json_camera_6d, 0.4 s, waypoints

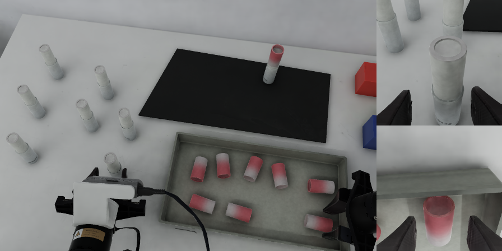R 246 167 637, -32 40 86, -22 85 -48, 38. L -140 94 664, 3 -59 81, 100 5 0, 44. Camera 681, 0 -47 -88
{"right": {"position": [0.246, 0.167, 0.637], "rotation": [0.921, 0.344, 0.183, -0.222, 0.849, -0.479], "gripper": 0.038}, "left": {"position": [-0.140, 0.094, 0.664], "rotation": [0.040, -0.808, -0.588, 0.999, 0.047, 0.003], "gripper": 0.044}}

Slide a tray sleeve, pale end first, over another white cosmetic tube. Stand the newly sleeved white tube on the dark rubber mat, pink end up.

{"right": {"position": [0.242, 0.173, 0.658], "rotation": [0.920, 0.346, 0.186, -0.229, 0.857, -0.461], "gripper": 0.038}, "left": {"position": [-0.134, 0.084, 0.686], "rotation": [0.021, -0.809, -0.588, 0.999, 0.045, -0.026], "gripper": 0.044}}
